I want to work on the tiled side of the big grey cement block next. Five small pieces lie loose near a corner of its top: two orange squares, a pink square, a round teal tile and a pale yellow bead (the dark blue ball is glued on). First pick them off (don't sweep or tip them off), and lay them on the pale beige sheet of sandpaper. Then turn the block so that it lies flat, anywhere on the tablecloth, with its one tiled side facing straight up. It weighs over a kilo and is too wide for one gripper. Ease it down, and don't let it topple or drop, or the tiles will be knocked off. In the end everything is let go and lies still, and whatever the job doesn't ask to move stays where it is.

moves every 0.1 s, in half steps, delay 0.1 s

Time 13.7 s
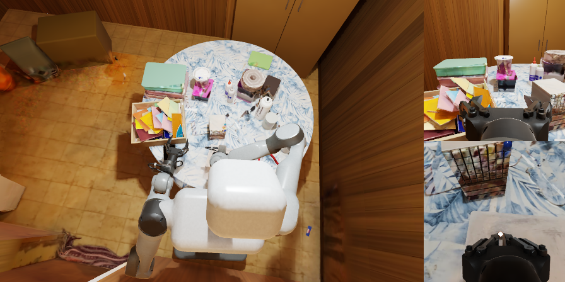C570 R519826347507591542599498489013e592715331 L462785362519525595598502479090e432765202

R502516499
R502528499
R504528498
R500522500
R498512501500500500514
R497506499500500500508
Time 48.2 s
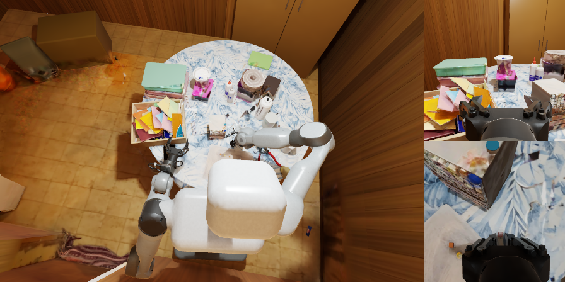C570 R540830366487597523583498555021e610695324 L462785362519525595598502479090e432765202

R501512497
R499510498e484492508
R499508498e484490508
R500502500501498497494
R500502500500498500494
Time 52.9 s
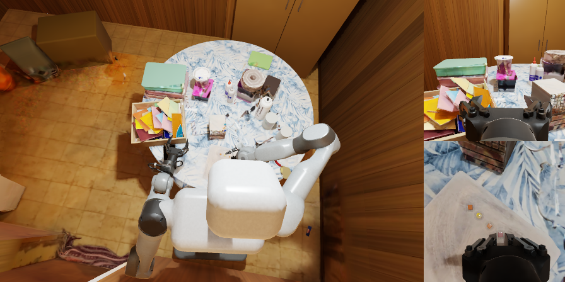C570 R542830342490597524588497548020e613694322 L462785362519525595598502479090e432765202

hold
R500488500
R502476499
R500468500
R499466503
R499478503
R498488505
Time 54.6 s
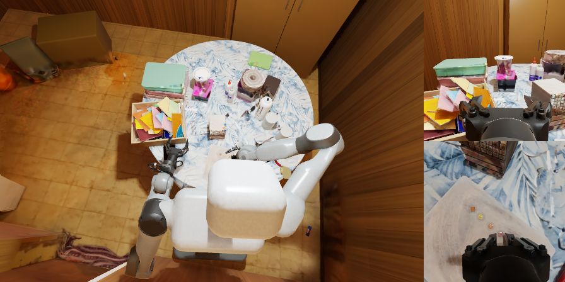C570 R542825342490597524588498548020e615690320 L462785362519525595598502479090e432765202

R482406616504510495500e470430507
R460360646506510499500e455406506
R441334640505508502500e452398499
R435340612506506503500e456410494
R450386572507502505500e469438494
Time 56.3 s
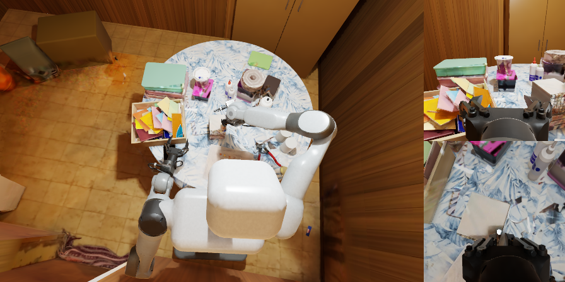C570 R526790383491596525591498541020e598669325 L462785362519525595598502479090e432765202

R498520501e481500508
R503518501
R501510502
R502508499
R502508499
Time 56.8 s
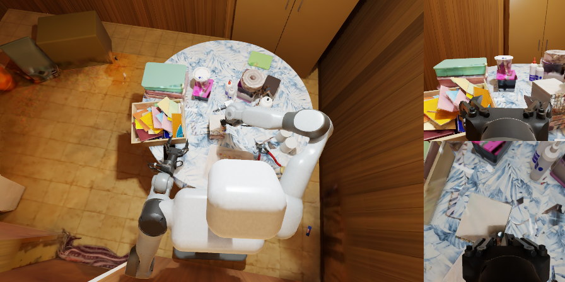C570 R525793384491596525591498541020e595670326 L462785362519525595598502479090e432765202

R502508499
R502508499499500498494
R502506499499500498494
R500504500500500500490
R502502499500500500492
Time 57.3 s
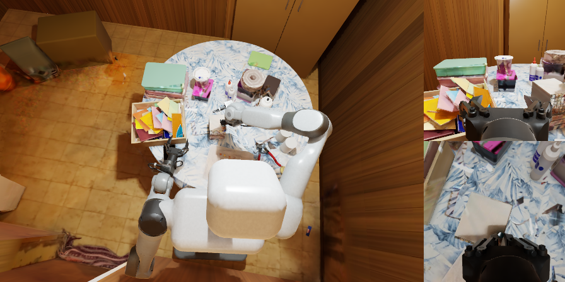C570 R525794384491596525591498541014e594670327 L462785362519525595598502479090e432765202

R502502499500500500494
R502502499500500500494
R502502499500500500495
R502502499500500500495
R502494499500500500504
R501484497
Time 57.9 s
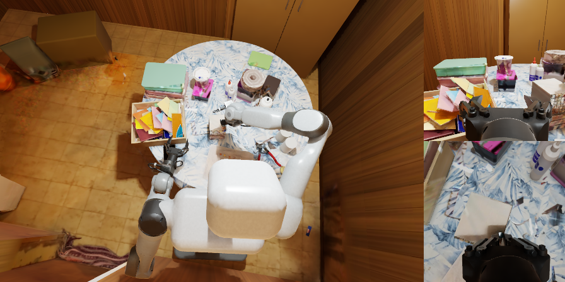C570 R525794384491596525591498541011e594670326 L462785362519525595598502479090e432765202

R499474498
R499466503
R504454491
R511442478
R515434472
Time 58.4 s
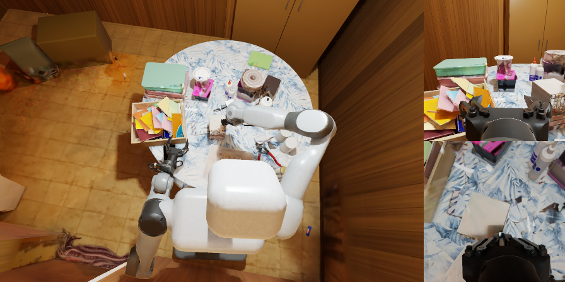C570 R527788381492597524591498541011e596666324 L462785362519525595598502479090e432765202

R515434474e522448461
R509458484e511464474
R505480497
R500494500
R498496501
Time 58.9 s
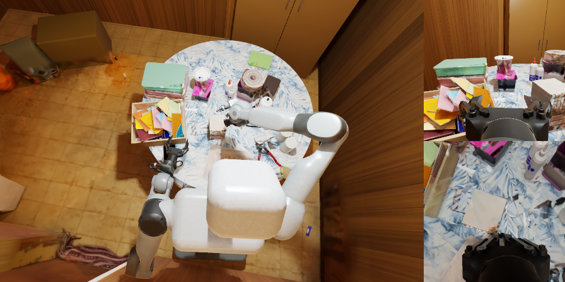C570 R529779377492597525591498541011e600659318 L462785362519525595598502479090e432765202

R498496501
R498496501
R498496501
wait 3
R514526492499502498500e506512503
R550592467500502496500e526546511
R591670420501502493500e550588514
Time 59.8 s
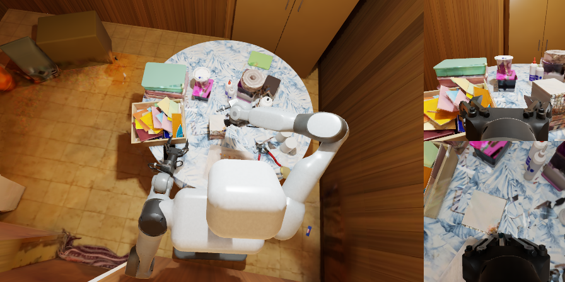C570 R531782377492596527591497541011e602661318 L462785362519525595598502479090e432765202

R603714357494502494500e566618510
R585706314491500500500e568624500
R553660311489500506500e561608490
R530598355489500506500e541572487
R511542431493500504500e519532492
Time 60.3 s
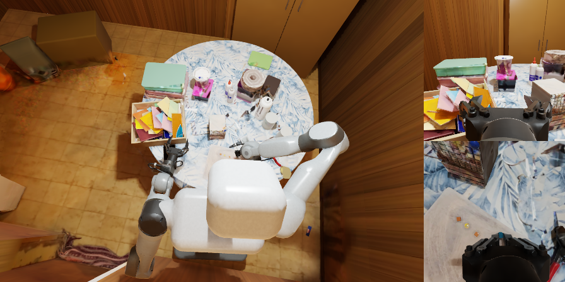C570 R548821349493596527591496541011e614683319 L462785362519525595598502479090e432765202

R504512482
hold
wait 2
R503514501
R503528501
R502528499
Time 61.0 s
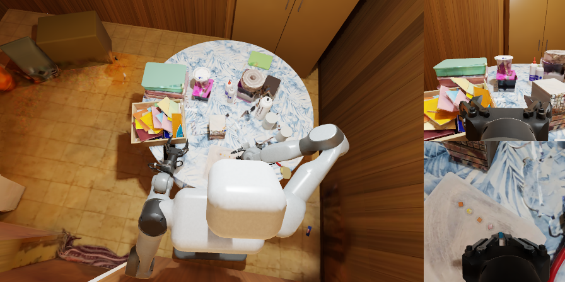C570 R549827340491596525591498541011e616688319 L462785362519525595598502479090e432765202

R500522496
R499510498499500498514
R500504500499500498507
hold
hold
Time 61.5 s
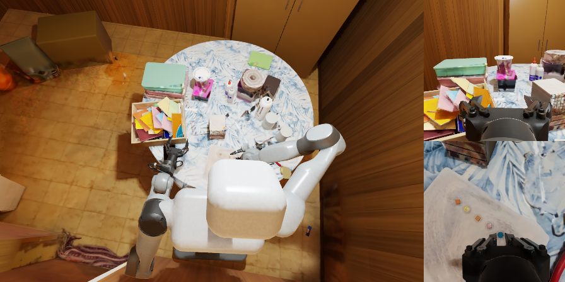C570 R549830340491597524591498540019e615690320 L462785362519525595598502479090e432765202

hold
hold
R500488500
R500478500
R498470501501500502513
R499470503501500502513
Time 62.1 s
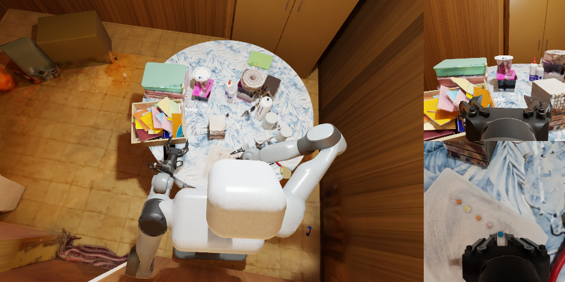C570 R549829340492597524591498541018e615689320 L462785362519525595598502479090e432765202

R499448503500500500540
R499424503502500499540
R498444508503500501540
R498476508503500501533
R501496502501502502520
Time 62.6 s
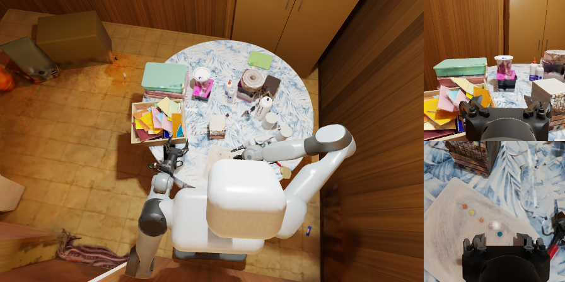C570 R549817340492597524591497541075e619681315 L462785362519525595598502479090e432765202

R500498500501500502510
hold
hold
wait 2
R489498513511494508500 L514510506504506503500
R480496526519488515500 L529522512506512508500
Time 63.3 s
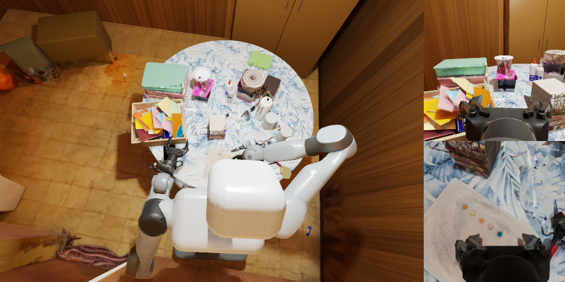C570 R549817341490596526591498542090e620681314 L463785362520524595598502479090e431765203

R479498525521486518500 L538534516507516510500
R479500525522486520500 L541536517510518510500e464508535
R481502524522486520500 L543538518510520510500e465510537
R484502525524486519500 L542540516508520511500
R485500528524486519500 L543538518508518511500
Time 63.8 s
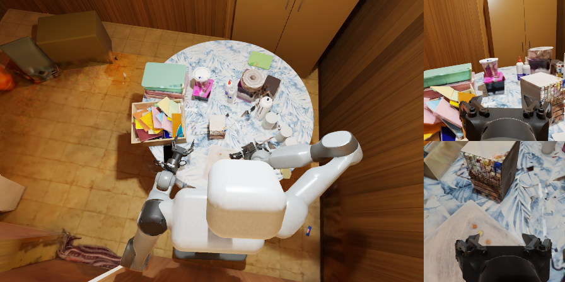C570 R542815349468584544584503555090e626685310 L472792366532518593593513465090e425767210

R486502525524484519500 L543538518508518511500
R486500530524486519500 L545536517509518509500
R488502529523486517500 L542536516509518509500
R486500530523486517500 L544536515508518511500
R486502530524486519500 L545534517508518511500
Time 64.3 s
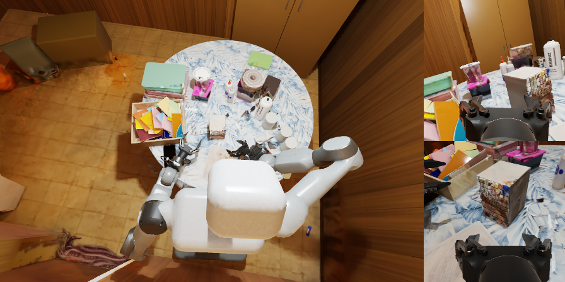C570 R536812357447564555574503568090e629692307 L484800370545514588584525453090e422771220

R486500530525484518500 L547532516510518510500
R487502532525484516500 L545534517510518510500
R484500534523484517500 L544534515508520511500
R478500532524484519500e507570487 L544532515508518511500
R488506520515490510500e518562475 L526520511506510506500
